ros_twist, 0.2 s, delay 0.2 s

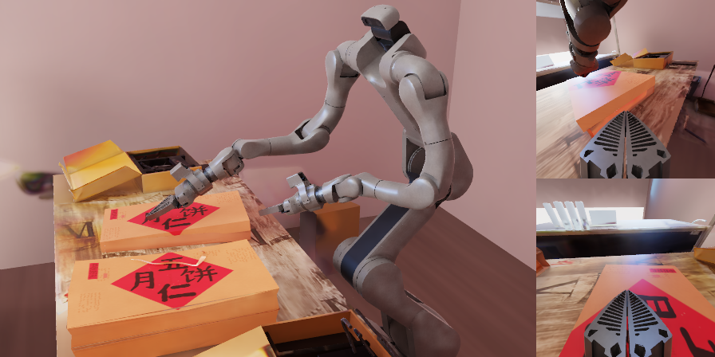R 693 -315 78, 83 -11 -54, -13 -99 0, 0. L 311 -238 67, 62 -65 -43, -76 -64 -13, 0. Base. Camera 982 1627 919, -33 -88 -34, -94 35 0

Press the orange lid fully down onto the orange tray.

right_twist: {linear: {x: 0.000, y: 0.000, z: -0.005}, angular: {x: 0.00, y: 0.00, z: 0.00}}
right_gripper: {position: 0.000}
left_twist: {linear: {x: 0.003, y: 0.000, z: -0.013}, angular: {x: 0.00, y: 0.00, z: 0.00}}
left_gripper: {position: 0.000}
cmd_vel: {linear: {x: 0.000, y: 0.000}, angular: {z: 0.00}}
